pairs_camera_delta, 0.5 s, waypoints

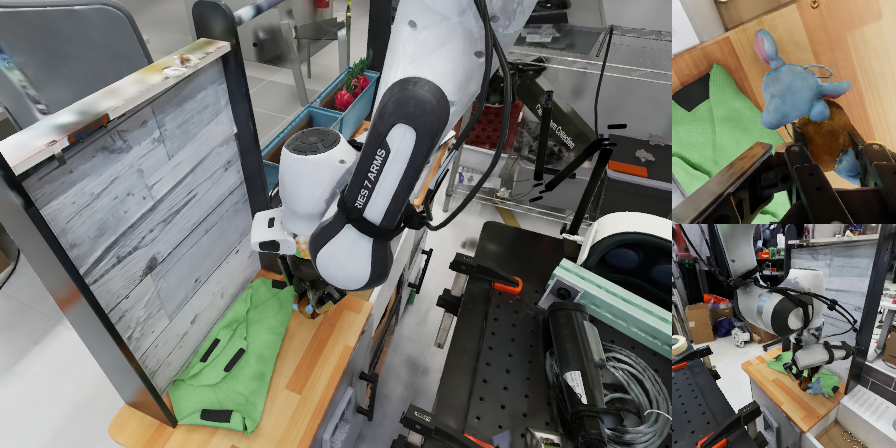R -46 145 768, -5 72 69, 72 51 -48, 32. Camera 679, 0 -74 -67

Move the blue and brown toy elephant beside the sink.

position x=+14 y=+16 z=+20 rotation rx=-0.2 ry=-0.4 rz=+0.1 grip=-32
